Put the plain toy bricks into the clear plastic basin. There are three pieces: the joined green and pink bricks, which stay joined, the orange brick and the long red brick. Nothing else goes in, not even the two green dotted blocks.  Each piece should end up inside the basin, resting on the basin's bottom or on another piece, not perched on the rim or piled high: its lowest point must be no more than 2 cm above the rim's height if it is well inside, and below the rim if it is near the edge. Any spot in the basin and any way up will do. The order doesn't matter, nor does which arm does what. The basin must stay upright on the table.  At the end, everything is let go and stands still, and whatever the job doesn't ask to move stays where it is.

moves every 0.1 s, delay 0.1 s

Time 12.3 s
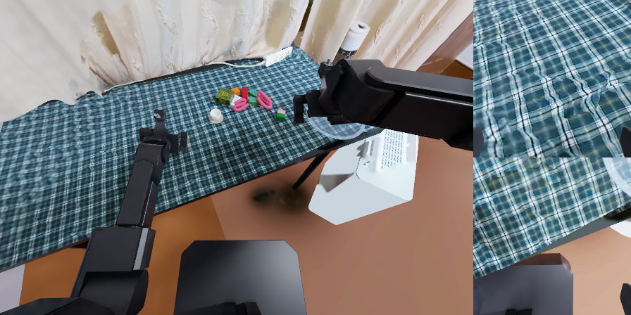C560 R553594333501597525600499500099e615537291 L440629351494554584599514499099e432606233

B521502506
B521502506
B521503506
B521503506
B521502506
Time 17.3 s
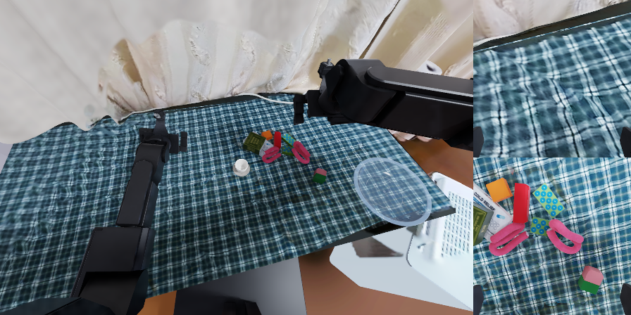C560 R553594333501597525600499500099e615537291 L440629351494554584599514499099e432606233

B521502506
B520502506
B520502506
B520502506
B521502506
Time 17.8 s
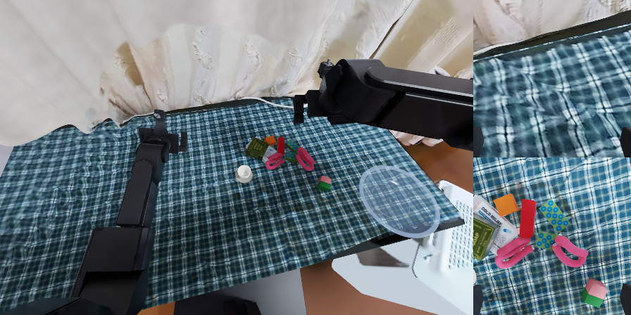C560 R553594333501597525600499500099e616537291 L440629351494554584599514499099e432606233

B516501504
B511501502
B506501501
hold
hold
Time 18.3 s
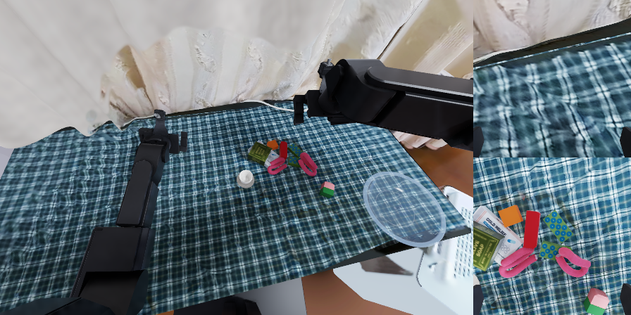C560 R553594333501597525600499500099e615537291 L440629351494554584599514499099e432606233

hold
R497507501497501500460
R494513502494503501460
R489525505492504501460
R483534506492504501467
R485530504493503500483
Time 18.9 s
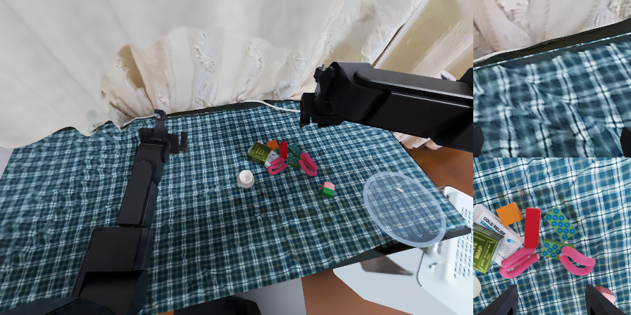C560 R551600334501598518600500496042e613540293 L440629351494554584599514499099e432606233

R487529505494503500495e482514509
R488532506495503501500
R488537504494503500500
R490537500492503500500
R493528503494503500500
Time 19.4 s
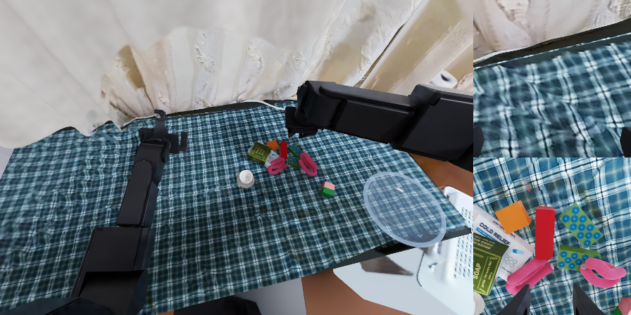C560 R546615335501600508600500492030e604548296 L440629351494554584599514499099e432606233

R497522503495504500500
R497519501496503501500
R496516500498502501500
R496513500
R495511499
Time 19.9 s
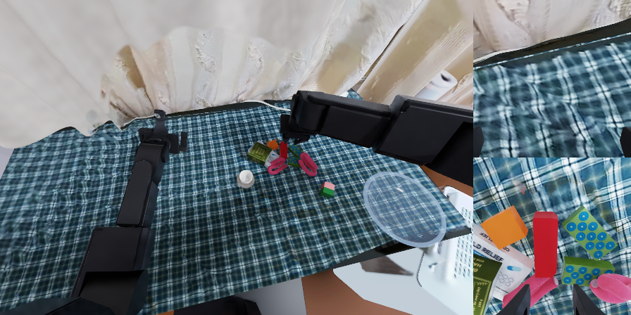C560 R545624336501600502599499489030e600553296 L440629351494554584599514499099e432606233

R496510500498500501500
R496508499
R496508500
R495509499
R495508499
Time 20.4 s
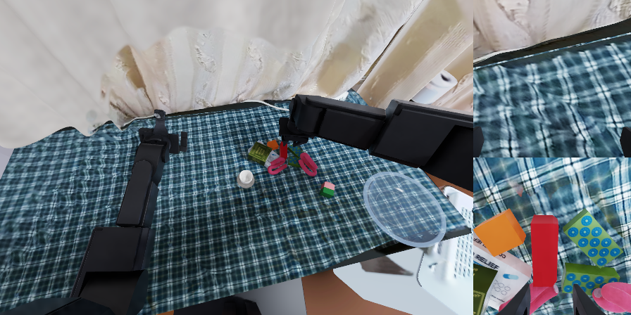C560 R545628336501600501599499489030e600555296 L440629351494554584599514499099e432606233

R496505499
R496503500
R495502500
R496502499
R495502499
R495502499
R496501499
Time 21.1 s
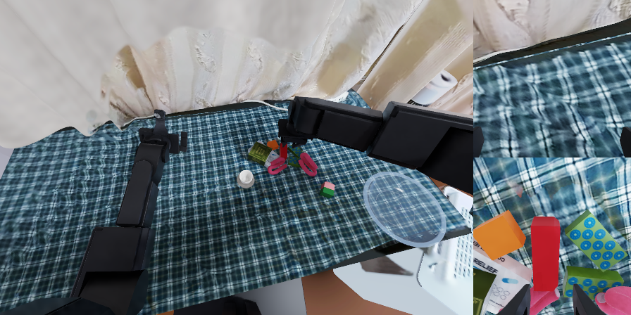C560 R545629336501600501599499489030e599556295 L440629351494554584599514499099e432606233

hold
hold
hold
R498507501500503500500
R497514502500505499500
R497519500499503499500
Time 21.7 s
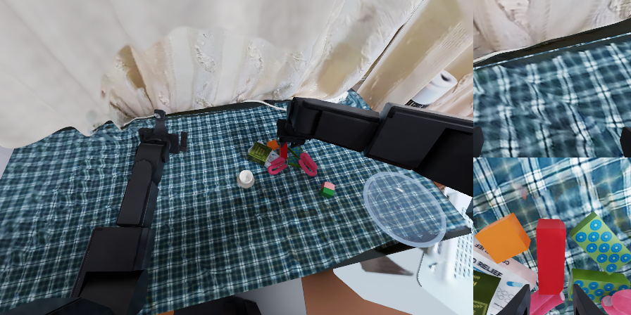C560 R544631337501600501599500487030e598558295 L440629351494554584599514499099e432606233

R499517499
R503511500
R502509501
R500508501
R500508500
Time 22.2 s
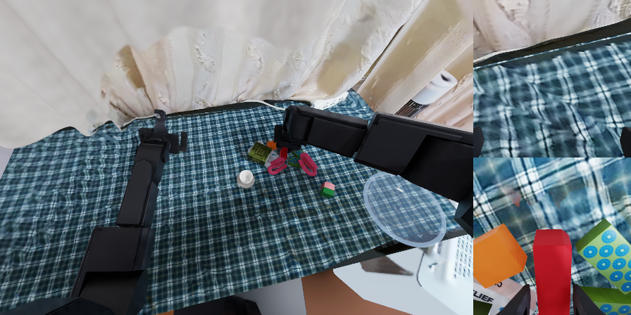C560 R544638336501600501599499485030e595562295 L440629351494554584599514499099e432606233

R500506500
R501506501
R500506501
R500505500
R500504500
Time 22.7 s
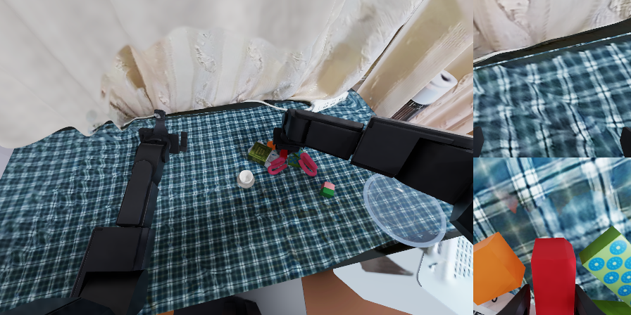C560 R544641336501600500599499485030e594563294 L440629351494554584599514499099e432606233

R500502501
hold
hold
hold
hold
R500499501500500500477
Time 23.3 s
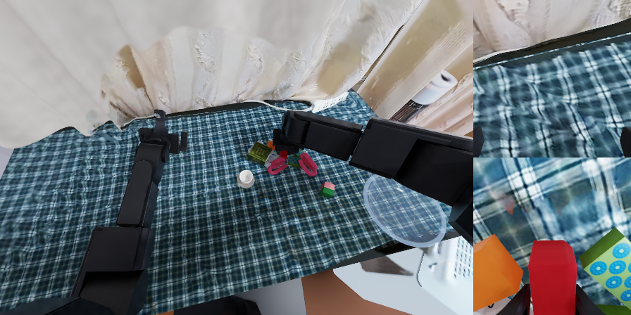C560 R544642336501600500599499485030e594564294 L440629351494554584599514499099e432606233

R500499501500500500477
R500499501500500500488
R499499501500500500487
R500499501500500500487
R500499501500500500487
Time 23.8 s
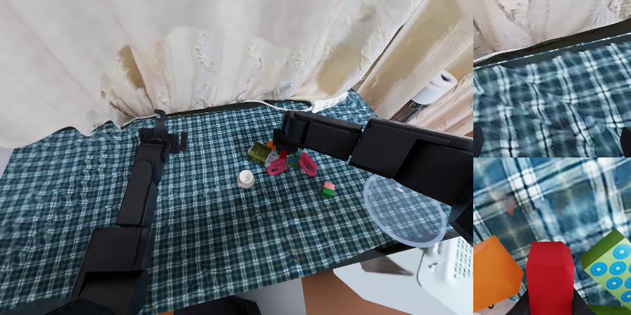C560 R544642336501600500599499485022e594563294 L440629351494554584599514499099e432606233

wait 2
R502492504
R504484508
R504465509
R504449506
R512444496503498501490
R521447487502498501490
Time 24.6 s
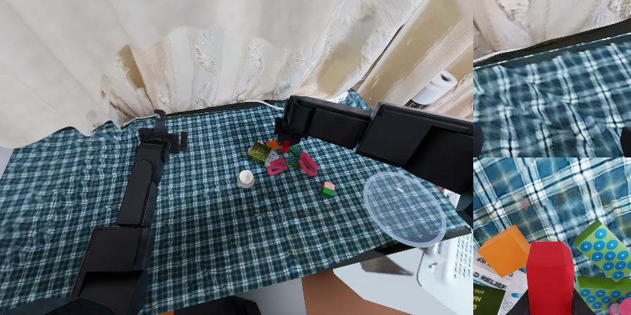C560 R544629339501600500599499483022e597557296 L440629351494554584599514499099e432606233

R531470478
R532488477
R533499473
R523502477
R522501479
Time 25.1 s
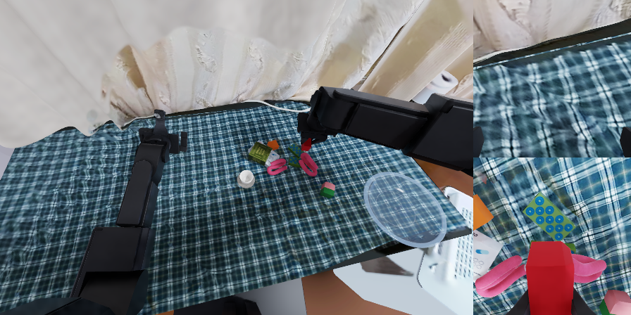C560 R557618331501600501599499484022e611549290 L440629351494554584599514499099e432606233

R525500479
R535502473
R527502479
R523500479
R525500478
